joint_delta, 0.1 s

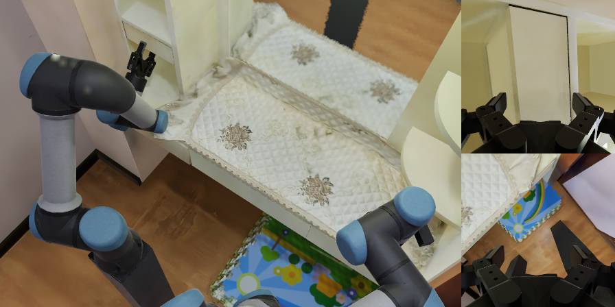R joints -205 -116 117 -90 -89 17, 332 -310 310, -1 2 -100, -67 -74 -1, 85. L joints -157 -54 122 -101 102 82, 572 634 217, 83 12 54, -54 -8 84, 85. Camera -157 -233 1422, 40 29 -87, 58 -81 0

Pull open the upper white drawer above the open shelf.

L498489497513498502499
